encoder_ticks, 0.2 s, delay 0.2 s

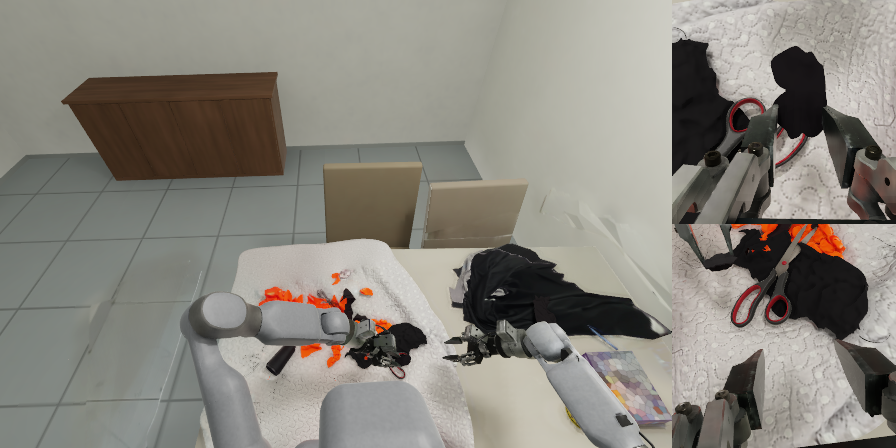R joints -121 11 86 108 44 -17 -64, 377 -299 150, 24 66 -71, 94 -34 0, 50. L joints 125 72 -76 -107 -92 1 18, 359 -146 121, -8 -71 -70, -100 9 2, 29. Camera -57 47 1202, 69 0 -72, -3 -100 -2
672,2169,3022,3271,2543,1851,1317,50,3466,2873,1182,827,1004,2061,2249,29

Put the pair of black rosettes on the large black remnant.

670,2142,3013,3298,2549,1874,1307,56,3506,2886,1142,869,1037,2068,2272,0
